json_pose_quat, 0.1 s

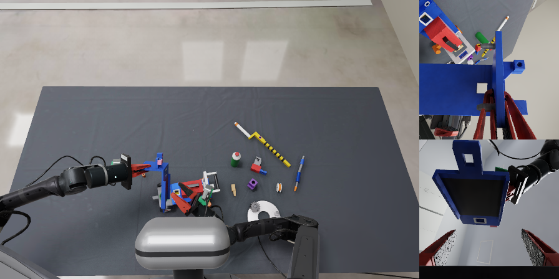R 343 56 263, 62 71 34, -61 16 77, 94. L 410 152 309, 36 -77 -52, 77 -7 63, 6. Camera 65 -30 1208, 45 -3 -89, -3 -100 2
{"right": {"position": [0.343, 0.056, 0.263], "rotation": [0.503, 0.032, 0.573, 0.646], "gripper": 0.094}, "left": {"position": [0.410, 0.152, 0.309], "rotation": [0.484, 0.727, 0.483, -0.071], "gripper": 0.006}}

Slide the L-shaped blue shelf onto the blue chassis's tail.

{"left": {"position": [0.406, 0.149, 0.311], "rotation": [0.492, 0.715, 0.489, -0.084], "gripper": 0.000}}
